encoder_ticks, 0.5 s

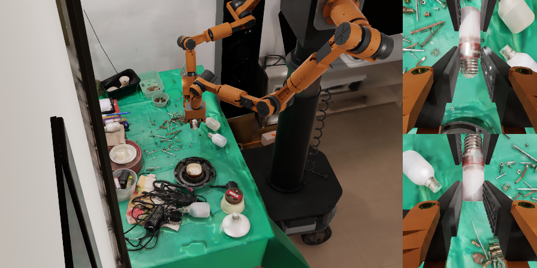R joints 125 -85 -113 -55 42 78 -72, 433 -101 115, 3 43 -90, 100 -9 -1, 21. L joints -115 -106 146 -51 -30 62 47, 437 -53 117, -5 -39 -92, -100 10 1, 23. Torso joints 104. Base. Camera 701 1500 1616, -13 -70 -70, -98 19 0
3469,1086,759,1426,2524,2936,1225,21,743,838,3713,1471,1710,2749,2583,23,104,0,0,2048

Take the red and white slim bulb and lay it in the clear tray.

3469,1086,759,1426,2524,2936,1224,15,745,851,3714,1437,1712,2765,2573,46,104,0,0,2048
